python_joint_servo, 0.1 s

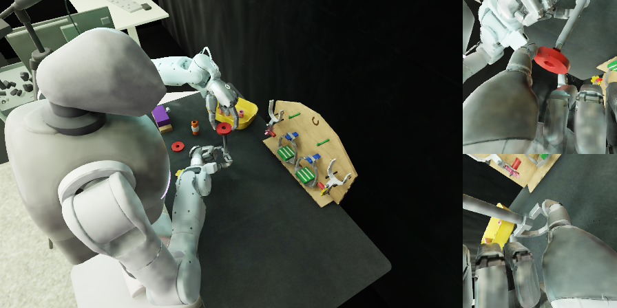R joints 20 -26 32 104 96 1 9, 407 38 99, 100 1 -7, 0 -100 -9, 64, tips -58 -60 202, -56 -139 201, -27 -79 96, -7 -82 91, 12 -87 82. L joints 64 -48 33 100 -102 36 17, 412 53 239, -27 -39 -88, 81 -59 2, 54, tips -56 64 197, -56 130 198, -26 79 97, -7 82 92, 11 86 82. Camera 86 -554 926, 32 54 -78, 86 -51 0
right.servo_j([0.345, -0.457, 0.567, 1.810, 1.680, 0.019, 0.164])
right.gripper.move(0.064)
right.move_thumb(-0.058, -0.060, 0.202)
right.move_index(-0.056, -0.139, 0.201)
right.move_middle(-0.027, -0.079, 0.096)
right.move_ring(-0.007, -0.082, 0.091)
right.move_little(0.012, -0.087, 0.082)
left.servo_j([1.119, -0.845, 0.582, 1.745, -1.777, 0.630, 0.298])
left.gripper.move(0.054)
left.move_thumb(-0.056, 0.064, 0.197)
left.move_index(-0.056, 0.130, 0.198)
left.move_middle(-0.026, 0.079, 0.097)
left.move_ring(-0.007, 0.082, 0.092)
left.move_little(0.011, 0.086, 0.082)

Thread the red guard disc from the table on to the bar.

right.gripper.move(0.021)
right.move_thumb(-0.058, -0.059, 0.202)
right.move_index(-0.056, -0.138, 0.201)
left.servo_j([1.105, -0.849, 0.581, 1.743, -1.783, 0.605, 0.308])
left.gripper.move(0.010)
